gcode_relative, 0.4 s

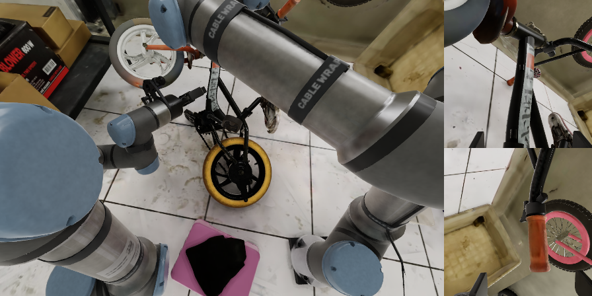R 698 -208 437, 51 -78 -35, 78 26 56, 88. L 551 58 228, 74 -58 -35, -21 -68 70, 88. Camera 76 -9 741, 44 -3 -90, -3 -100 2

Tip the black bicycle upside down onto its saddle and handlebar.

T1 G91 G1 X5.9 Y0.5 Z-1.0 A-0.4 B0.0 C0.3 S87.6
T2 G91 G1 X1.9 Y-3.6 Z-4.2 A-0.2 B0.0 C0.3 S87.6
